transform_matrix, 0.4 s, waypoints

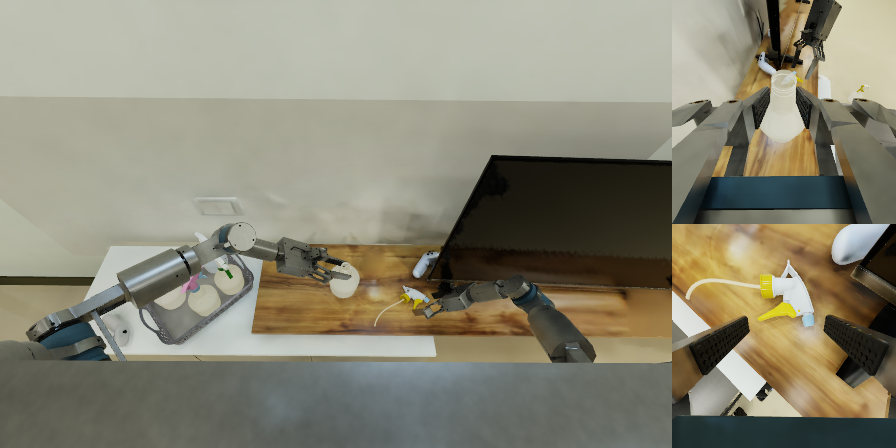R 463 -294 26, 24 38 -90, 63 -76 -16, 92. L 485 -27 221, 13 -76 -64, -99 -17 -1, 34. Base. Camera 53 0 1040, 59 0 -81, 0 -100 0
right matrix: 0.744 0.626 0.235 0.463 0.524 -0.764 0.378 -0.294 0.416 -0.158 -0.896 0.026; gripper: 0.092
left matrix: 0.101 -0.986 0.135 0.485 -0.632 -0.168 -0.757 -0.027 0.769 -0.009 -0.640 0.221; gripper: 0.034
base: 0.000 0.000 0.000

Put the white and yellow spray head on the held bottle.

right matrix: 0.745 0.624 0.235 0.467 0.521 -0.765 0.379 -0.289 0.416 -0.160 -0.895 0.015; gripper: 0.093
left gripper: 0.029
